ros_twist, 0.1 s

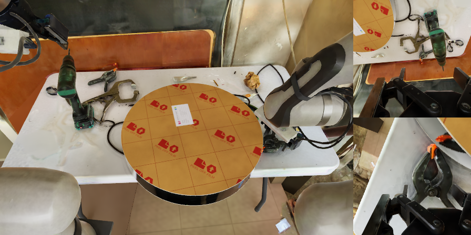R 400 -309 14, -1 0 -100, 80 60 -1, 82. L 354 361 396, 50 0 -87, -2 100 -1, 88. Camera -116 -4 694, 66 7 -75, 10 -100 -1

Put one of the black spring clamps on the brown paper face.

right_twist: {linear: {x: -0.003, y: 0.004, z: -0.001}, angular: {x: 0.00, y: 0.00, z: -0.03}}
right_gripper: {position: 0.040}
left_twist: {linear: {x: 0.000, y: 0.000, z: 0.000}, angular: {x: 0.00, y: 0.00, z: 0.00}}
left_gripper: {position: 0.088}
